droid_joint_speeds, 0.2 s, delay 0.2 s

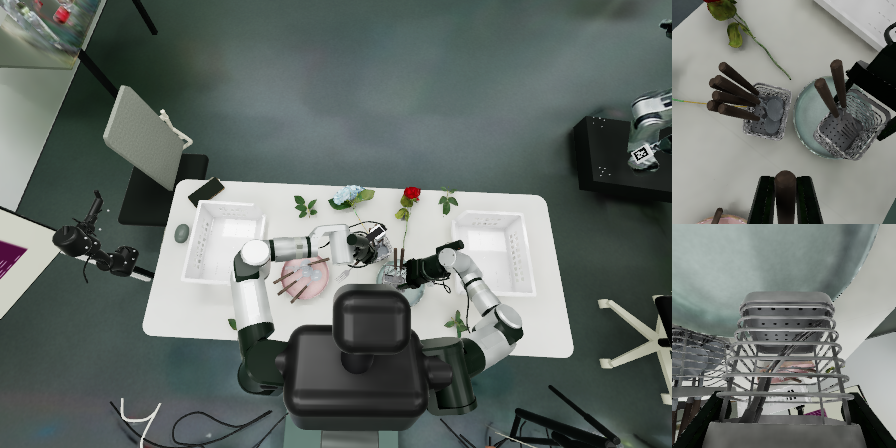R joints -34 -57 33 -78 -105 66 14, 305 -215 141, -9 66 -75, -96 15 25, 78. L joints -95 40 -80 -95 72 49 60, 378 -73 263, 17 -45 -88, -81 -57 13, 13. Camera 49 44 1434, 35 0 -94, 1 -100 0

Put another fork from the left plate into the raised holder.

[0.00, 0.00, 0.00, 0.00, 0.00, 0.00, 0.00, 0.58, 0.33, -0.39, 0.19, -0.13, -1.37, 0.28, -1.05, 1.00]
